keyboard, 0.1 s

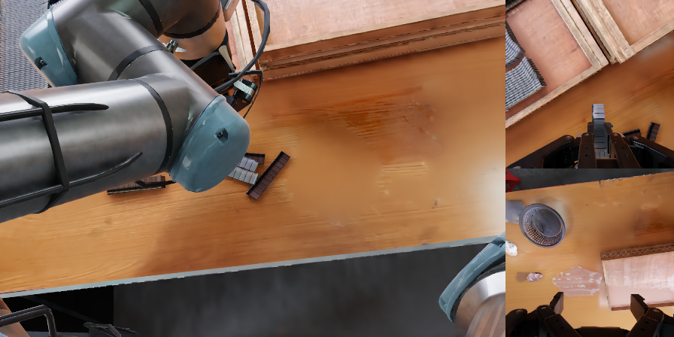R 379 301 353, 1 88 48, -100 0 2, 88. L -111 655 376, 0 100 0, 92 0 -39, 17. Camera 713, -8 91 40, 100 9 0

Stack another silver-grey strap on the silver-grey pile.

L> a9 s1 e5 x11
